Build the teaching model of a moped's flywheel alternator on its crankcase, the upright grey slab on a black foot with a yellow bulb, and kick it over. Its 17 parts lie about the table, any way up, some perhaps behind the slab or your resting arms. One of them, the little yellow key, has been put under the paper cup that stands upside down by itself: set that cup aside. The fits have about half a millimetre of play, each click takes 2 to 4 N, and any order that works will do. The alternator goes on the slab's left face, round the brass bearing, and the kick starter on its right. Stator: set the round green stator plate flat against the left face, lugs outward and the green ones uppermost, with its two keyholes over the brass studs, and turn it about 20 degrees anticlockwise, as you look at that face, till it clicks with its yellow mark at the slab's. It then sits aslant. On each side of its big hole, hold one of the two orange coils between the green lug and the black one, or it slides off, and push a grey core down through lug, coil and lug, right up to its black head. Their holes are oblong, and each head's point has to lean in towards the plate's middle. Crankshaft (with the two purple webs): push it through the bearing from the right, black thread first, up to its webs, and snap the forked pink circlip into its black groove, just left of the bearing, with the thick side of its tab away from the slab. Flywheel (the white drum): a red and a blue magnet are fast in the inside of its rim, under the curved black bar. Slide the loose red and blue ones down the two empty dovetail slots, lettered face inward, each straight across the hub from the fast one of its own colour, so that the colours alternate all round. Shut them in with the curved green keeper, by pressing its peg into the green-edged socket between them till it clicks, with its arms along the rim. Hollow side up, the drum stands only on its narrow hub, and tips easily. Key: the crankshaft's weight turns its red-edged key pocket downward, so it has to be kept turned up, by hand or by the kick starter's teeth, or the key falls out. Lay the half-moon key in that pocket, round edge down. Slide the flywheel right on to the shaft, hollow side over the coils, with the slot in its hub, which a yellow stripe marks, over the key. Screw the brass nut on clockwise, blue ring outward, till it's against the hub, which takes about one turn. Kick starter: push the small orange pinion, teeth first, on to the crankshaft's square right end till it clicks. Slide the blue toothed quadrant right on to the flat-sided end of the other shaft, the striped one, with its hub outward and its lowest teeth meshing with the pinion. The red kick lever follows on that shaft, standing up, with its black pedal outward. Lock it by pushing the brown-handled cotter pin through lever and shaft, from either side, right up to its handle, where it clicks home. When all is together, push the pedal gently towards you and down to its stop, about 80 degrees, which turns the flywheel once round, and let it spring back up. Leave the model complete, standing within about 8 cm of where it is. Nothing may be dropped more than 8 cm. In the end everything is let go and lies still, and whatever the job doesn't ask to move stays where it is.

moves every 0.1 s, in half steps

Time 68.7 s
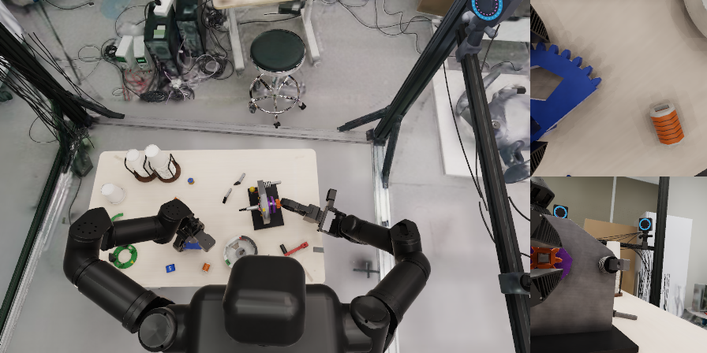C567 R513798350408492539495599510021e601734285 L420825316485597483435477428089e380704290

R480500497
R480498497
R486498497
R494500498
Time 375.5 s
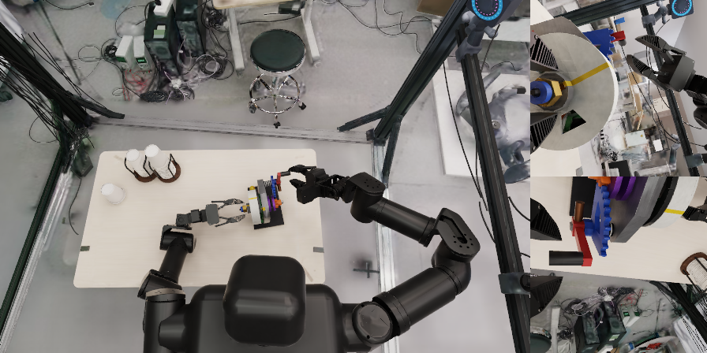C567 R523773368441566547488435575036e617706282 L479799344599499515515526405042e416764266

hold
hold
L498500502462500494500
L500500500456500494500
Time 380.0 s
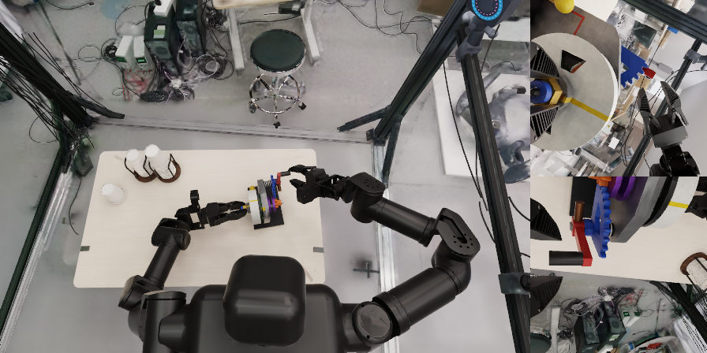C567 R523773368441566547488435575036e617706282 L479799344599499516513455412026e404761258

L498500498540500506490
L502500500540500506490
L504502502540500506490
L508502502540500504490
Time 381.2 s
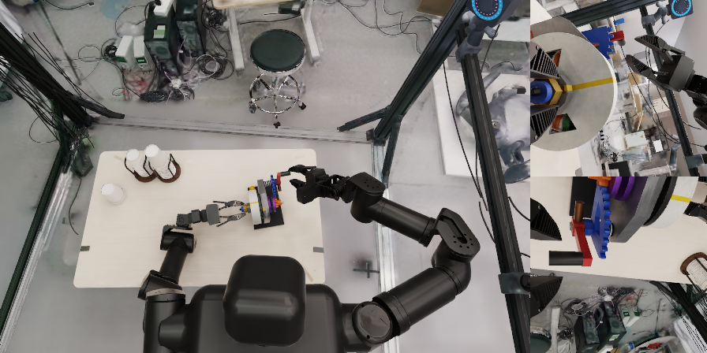C567 R523773368441566547488435575036e617706282 L479798344599498515515527405026e416765265

hold
L500500500
hold
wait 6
L500500500500500500517
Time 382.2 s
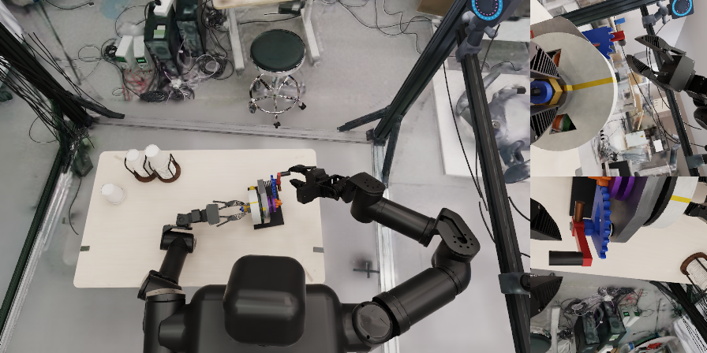C567 R523773368441566547488435575036e617706282 L479798344599499515515526405026e416765265

L500500500500500500517
L500500500500500500515
L500500500500500500507
hold
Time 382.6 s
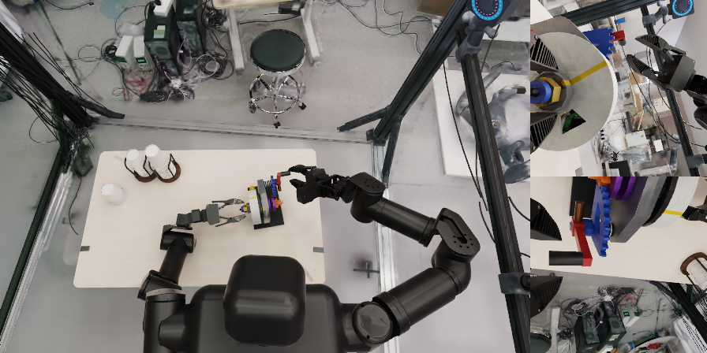C567 R523773368441566547488435575036e617706282 L479799344599499515515526405042e416765265

hold
hold
hold
L498500502464500494500
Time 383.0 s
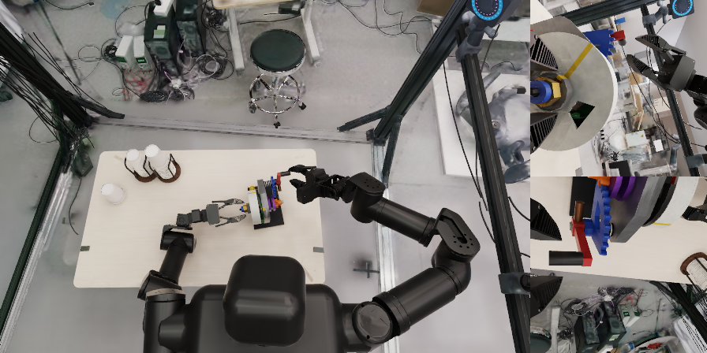C567 R523773368441566547488435575036e617706282 L479799344599499516516521403042e415764264

L500500500456500492500
L500498492440502491500
L504498494452502491500
L502496492436504491500
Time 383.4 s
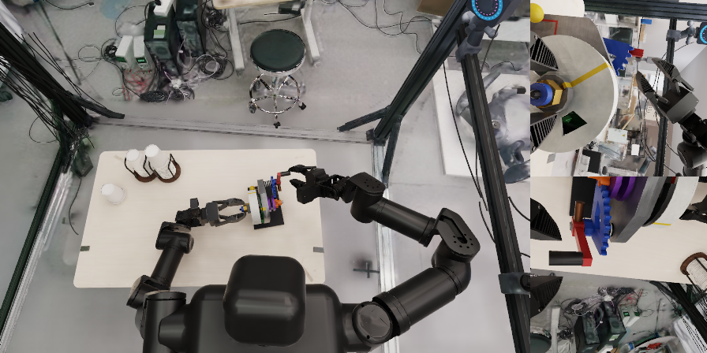C567 R523773368441566547488435575036e617706282 L479799344599498516516481403042e408763259

L504498496407502485500
L500496496393504484500
L502496494393504484500
L500492498395504484500
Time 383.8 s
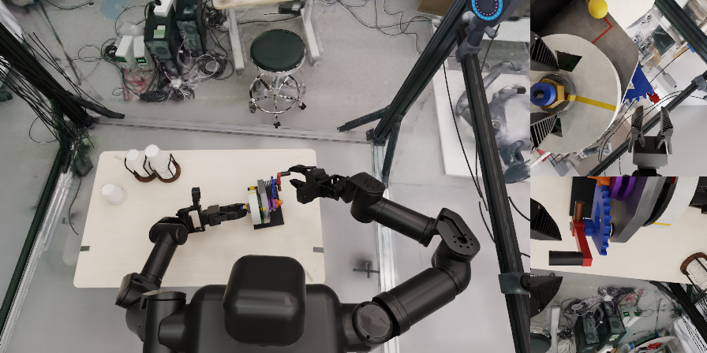C567 R523773368441566547488435575036e617706282 L480799343599499516508418444042e402759261

L498492504397502484500
L496494508397500484500e529496562
L498494508395500482500e542496572
L497492512429500486500
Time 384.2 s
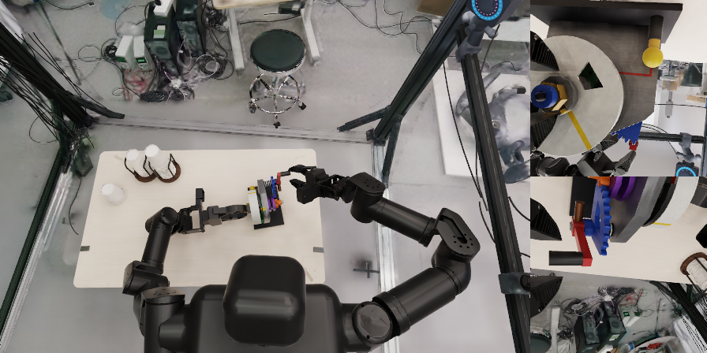C567 R523773368441566547488435575036e617706282 L480799342599500514498401513042e406758272

L493492514462498492500
L495494510484498497460
L498498506494498498460
L500498506500498500468
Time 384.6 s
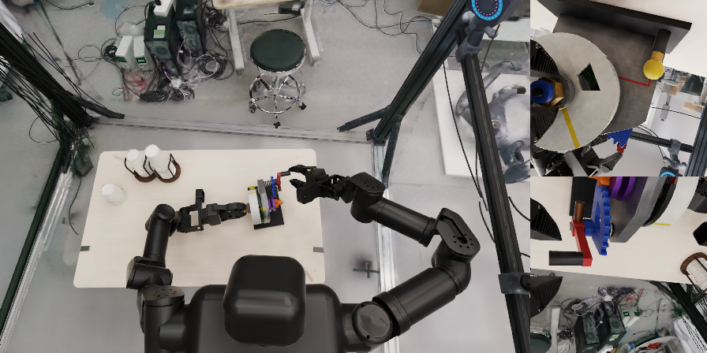C567 R523773368441566547488435575036e617706282 L479798343599499515495403525029e408757276

L500500504500500500472
L500500504500500500472
L500500504500498500472
hold
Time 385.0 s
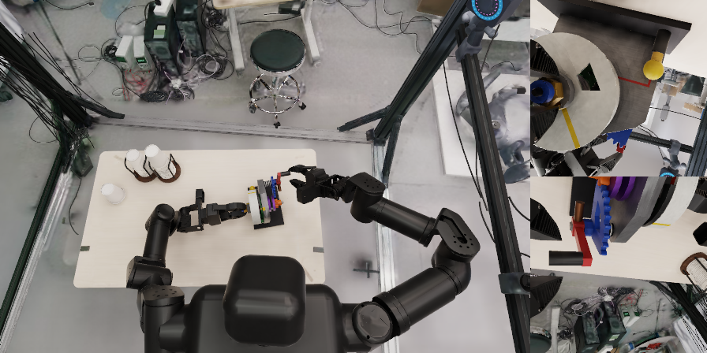C567 R523773368441566547488435575036e617706282 L479798343599499515495403526029e408757276

hold
hold
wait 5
L500500502518500503490
L500500502536500506490
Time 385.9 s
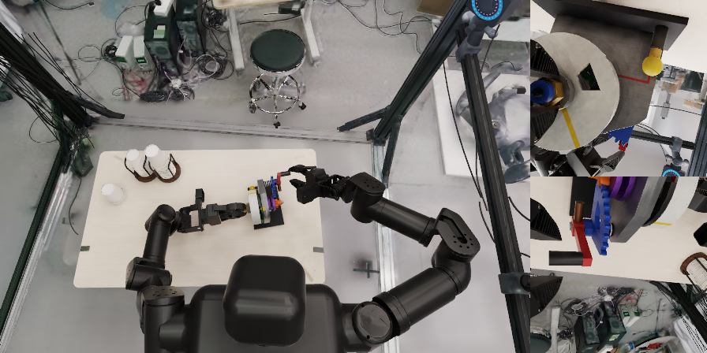C567 R523773368441566547488435575036e617706282 L479798343599499515496402518029e407757274

L500500502542500508490
L500500502542500506490
L500500500542498506490
L500500500542498506490
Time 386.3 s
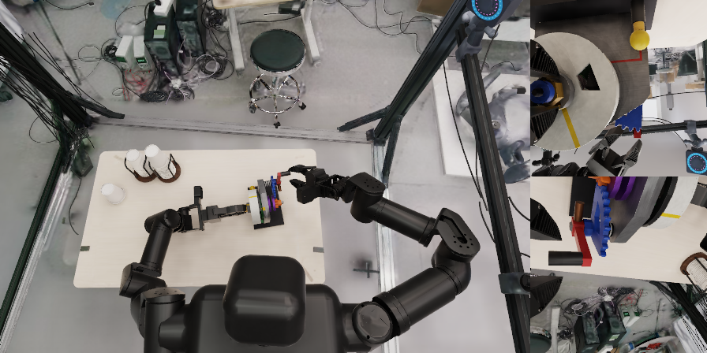C567 R523773368441566547488435575036e617706282 L479798343599499516501401488029e404758268

L498500500542500506490
L500500500540500506490
L502500500540500506490
L502500500542500506490
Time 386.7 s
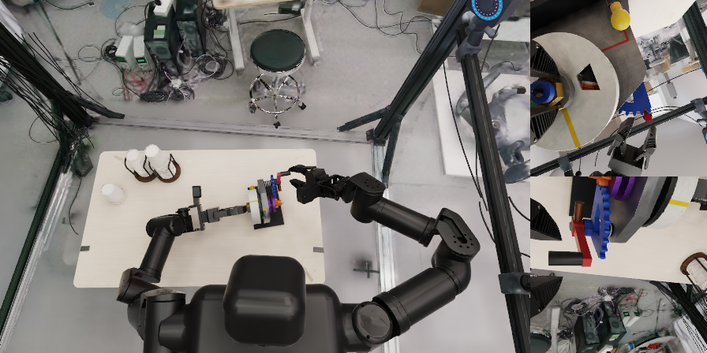C567 R523773368441566547488435575036e617706282 L479799344599498515505409459029e402759264

L502500500542500508490
L500500498540498508490
L498500498540500506490
L500500500500500500490
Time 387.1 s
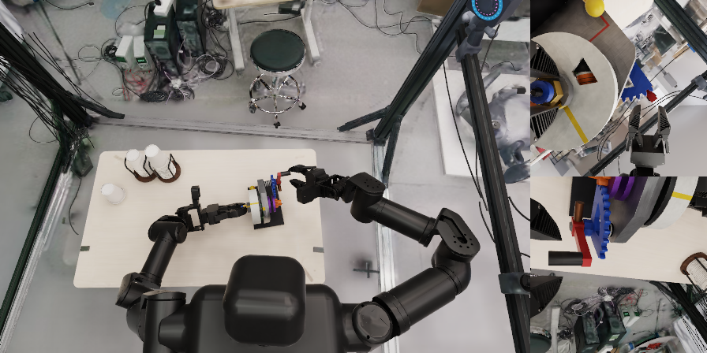C567 R523773368441566547488435575036e617706282 L479798344599499516509422438028e402760260

L500500500500500500490
L500500500510500503490
hold
hold
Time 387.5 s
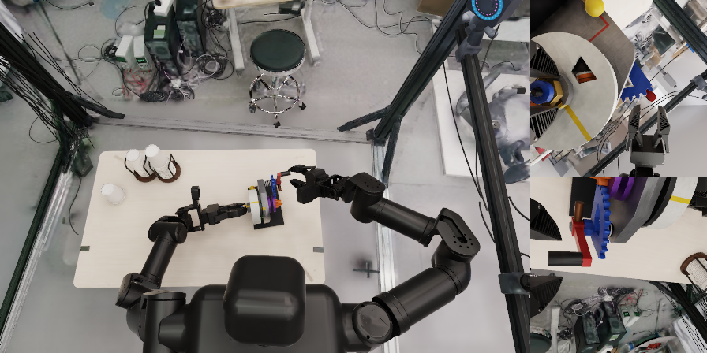C567 R523773368441566547488435575036e617706282 L479798344599499516509424436028e402760260

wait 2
L500500500500500500516
L500500500500500500517
L500500500500502500514
L500500498500502500507
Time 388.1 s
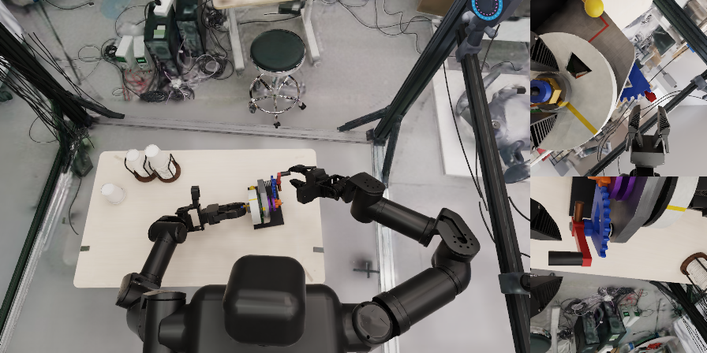C567 R523773368441566547488435575036e617706282 L479798344599499516509424436042e402760260

hold
hold
hold
hold
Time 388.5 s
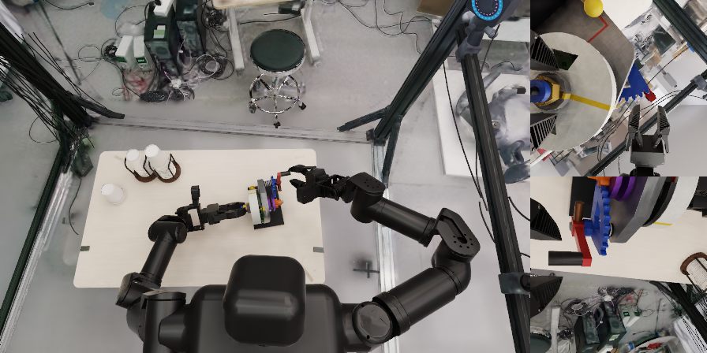C567 R523773368441566547488435575036e617706282 L479798344599499516509424436043e402760260

hold
hold
R487514511 L486500497
R477530523500500498500 L474500497
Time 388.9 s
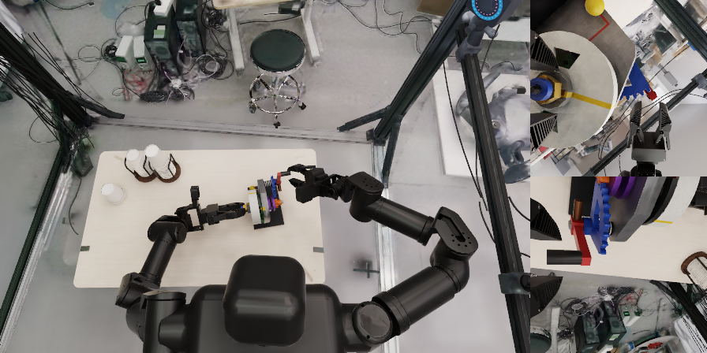C567 R521774370441566547488435575036e616707283 L478798343599499515509424436043e401759260

R471538524 L456502496
R473536523498502498500 L448502493
R481528513 L464504496
R486520503 L488502499
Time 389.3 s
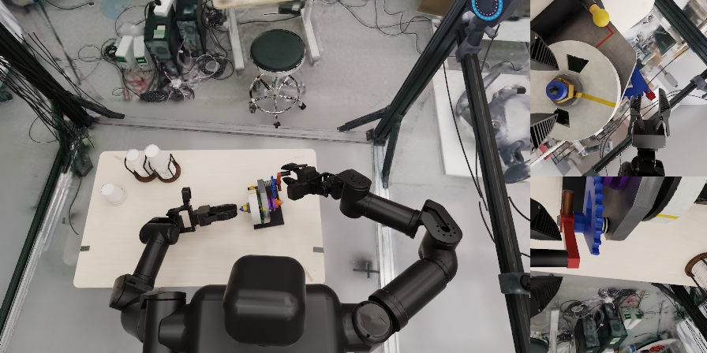C567 R517780373442567547488436576036e611710289 L470798342599499515509424436043e398758259

R496512492
R499506484
R503504474
R506504470
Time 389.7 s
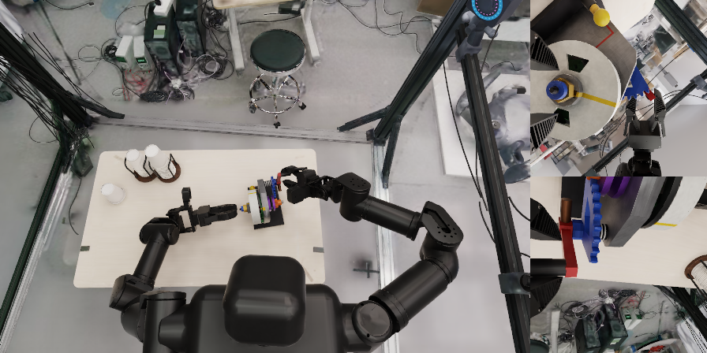C567 R517781370442566548488436575036e612710287 L470798342599499515509424436043e398758259

R504510466
R504514462
R504520458
R504526458
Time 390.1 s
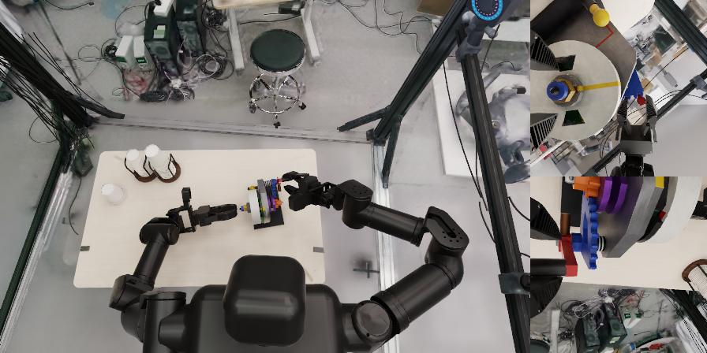C567 R518782365442565549488434575037e615710284 L470798342599499515509424436043e398758259

R504532458
R504536458
R506538460
R506538464
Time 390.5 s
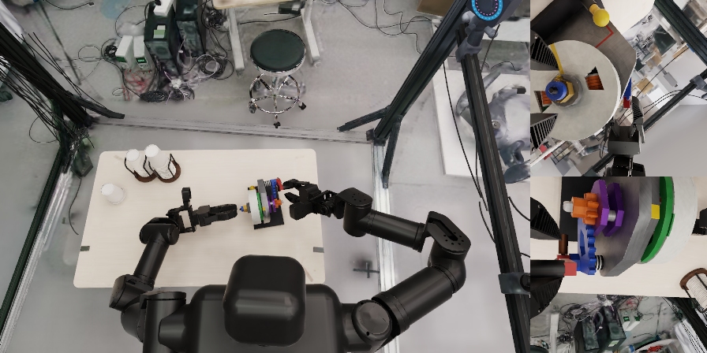C567 R518786359442566548488435575037e616711281 L470798342599499515509424436043e398758259

R506540468
R506540472
R505542474
R503542476
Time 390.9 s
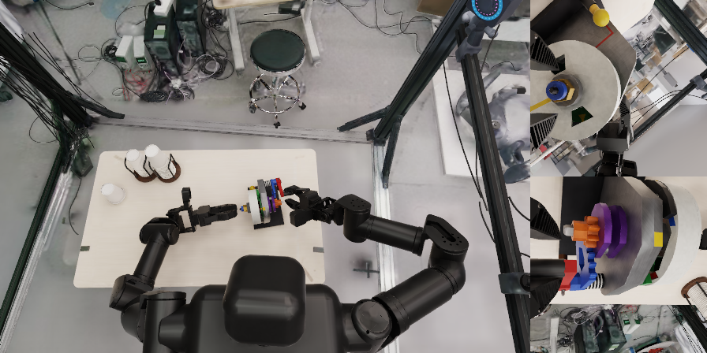C567 R519792355442566548488435575037e616713280 L470798342599499515509424436043e398758259

R503530484
R503528486
R501528488
R501524488
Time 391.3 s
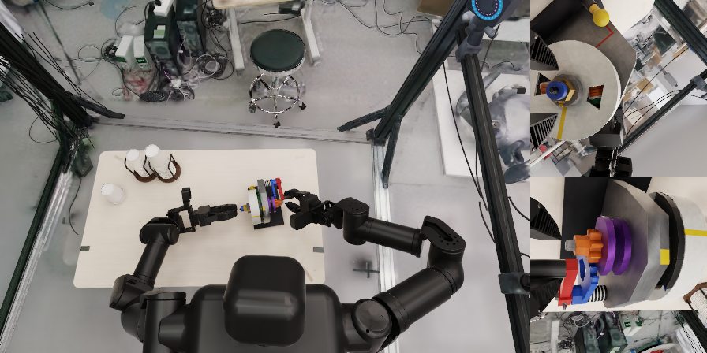C567 R519796353442566548488435575037e616714280 L470798342599499515509424436043e398758259

R501520490
R500520492
R500518492
R500516494
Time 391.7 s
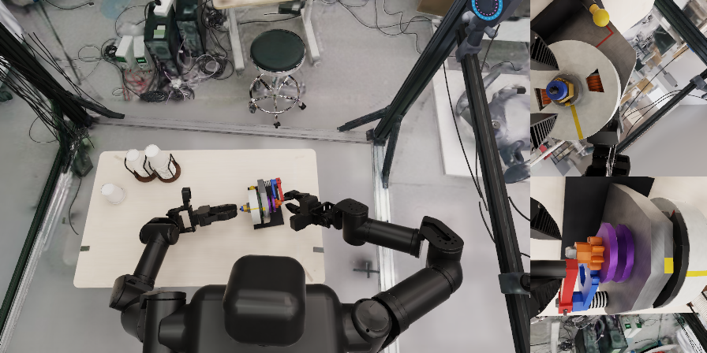C567 R519799353442566548488435575037e615715280 L470798342599499515509424436043e398758259

R500516494
R500516494
R500514492
R500516492
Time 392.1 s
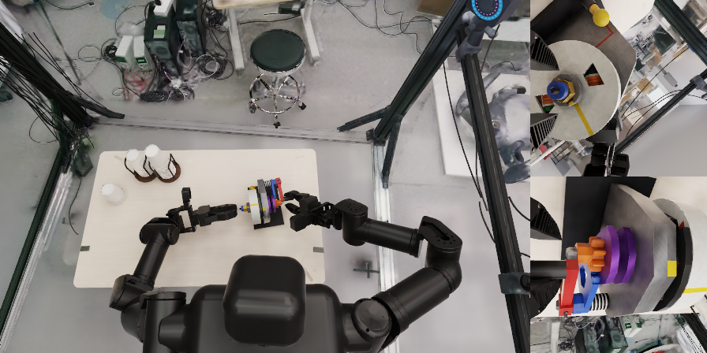C567 R519800353442566548488435575037e615716281 L470798342599499515509424436043e398758259

R500518492
R501516490
R501512490
R501512490
R501512490
R501512490
R501512490
R501512490
R501510490
R501510490
R500490492
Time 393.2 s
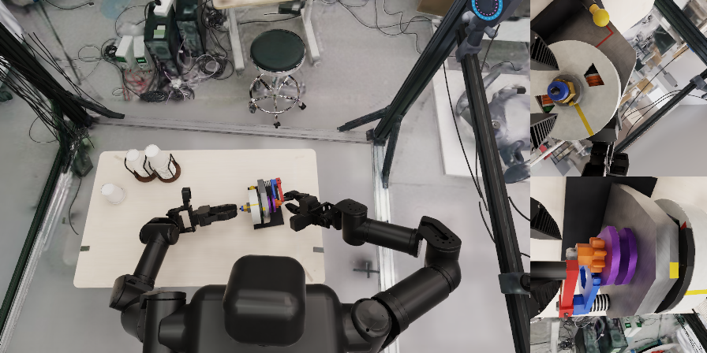C567 R519800353442566548488435575038e615715281 L470798342599499515509424436043e398758259

R500470494
R498456504
R493450516
R493450526
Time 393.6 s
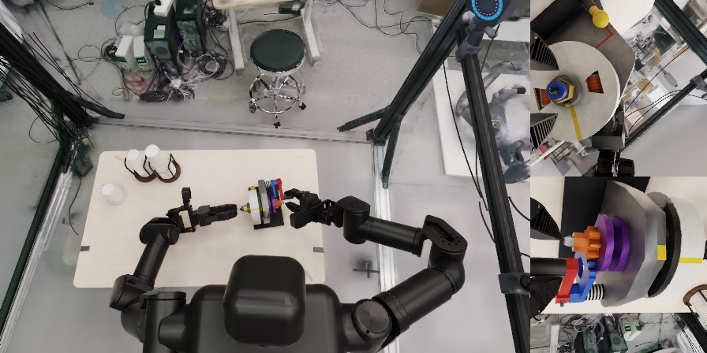C567 R519794353442567546487437577037e616713280 L470798342599499515509424436043e398758259

R496448536
R496452540
R493456546
R491464548
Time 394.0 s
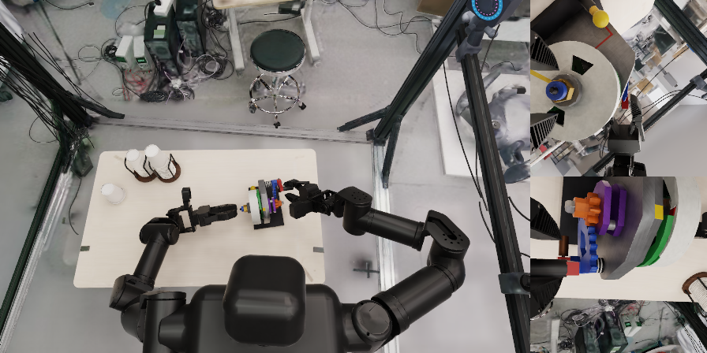C567 R518786360443567546488437577037e615710283 L470798342599499515509424436043e398758259

R491468548
R492476542
R494482538
R494488532
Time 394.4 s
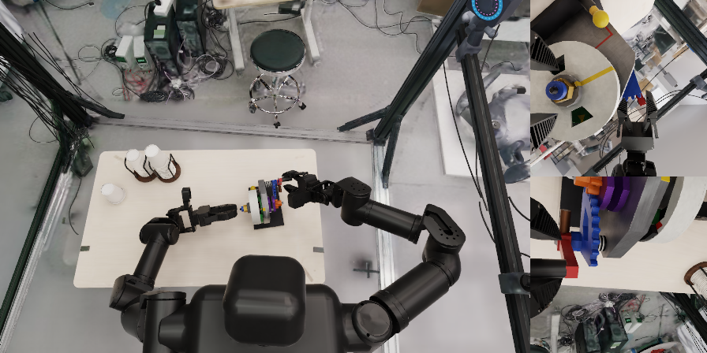C567 R517783368443567547488436576037e613710286 L470798342599499515509424436043e398758259

R494490528
R495492526
R495492526
R501486520
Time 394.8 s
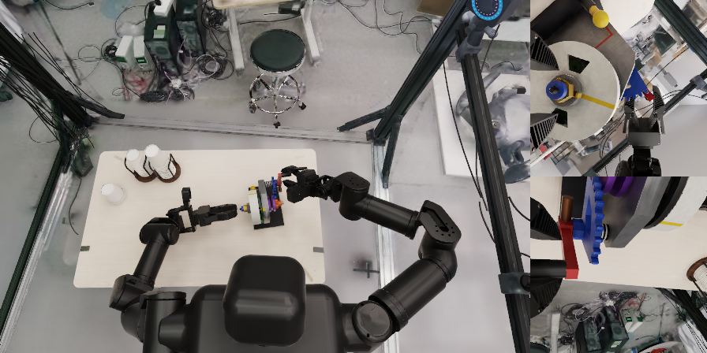C567 R517783372443567547488437576037e611710288 L470798342599499515509424436043e398758259

R505480512
R524460495
R539446478
R546432466
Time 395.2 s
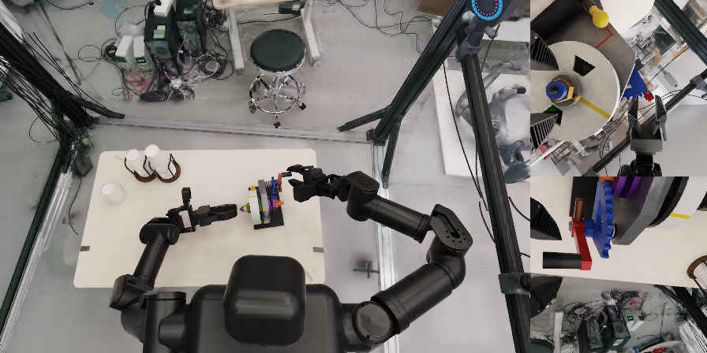C567 R523776369443568547488437577037e615707284 L470798342599499515509424436043e398758259

R546430460
R527452477
R506478496
R496492500
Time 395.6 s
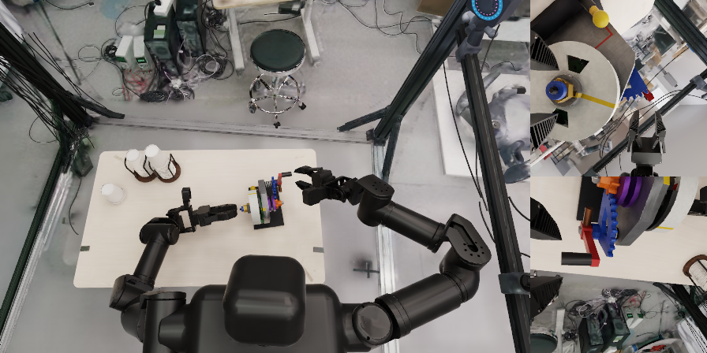C567 R528769365443567547488436576037e620703277 L470798342599499515509424436043e398758259

R498494502
R498494502
R498494502
R498494502
R498494502
R498494502
R498496502
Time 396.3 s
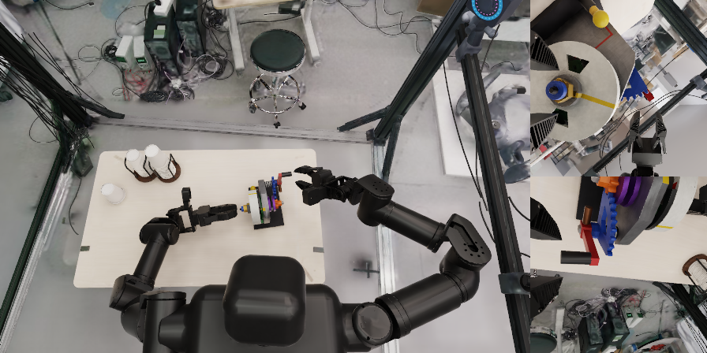C567 R528769365442567547488436576037e620703277 L470798342599499515509424436043e398758259

hold
hold
hold
hold
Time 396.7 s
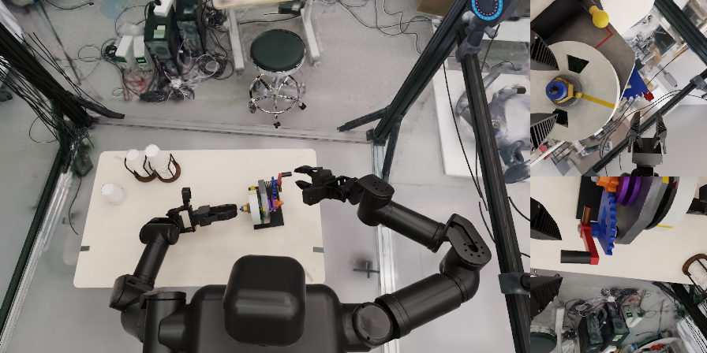C567 R528769365442567547488436576037e620703277 L470798342599499515509424436043e398758259

hold
hold
hold
hold
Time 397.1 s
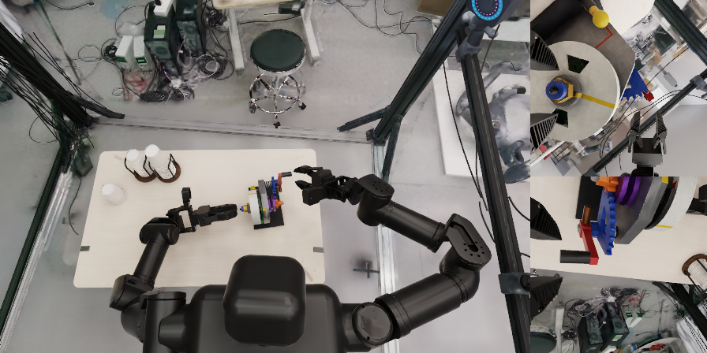C567 R528769365442567547488436576037e620703277 L470798342599499515509424436043e398758259

hold
hold
hold
hold
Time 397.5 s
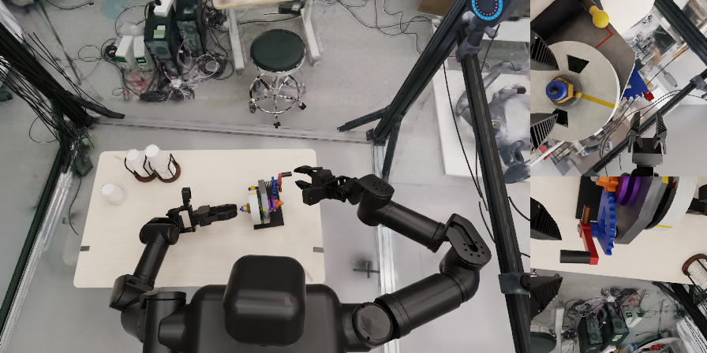C567 R528769365442567547488436576037e620703277 L470798342599499515509424436043e398758259

done
